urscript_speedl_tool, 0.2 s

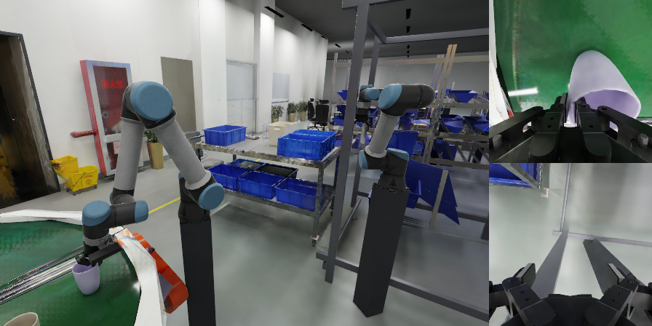R 816 281 1687, -1 100 1, 89 1 -45, 85. L -557 627 750, -32 91 27, -64 1 -77, 8. Camera 646, 0 30 95, 100 0 0

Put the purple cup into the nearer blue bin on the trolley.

speedl(in_tool([0.000, 0.000, 0.000, 0.00, 0.00, 0.00]), a=5) # right
rq_move(0) # right
speedl(in_tool([-0.012, 0.000, -0.025, -0.01, -0.01, 0.01]), a=5) # left
rq_move(254) # left
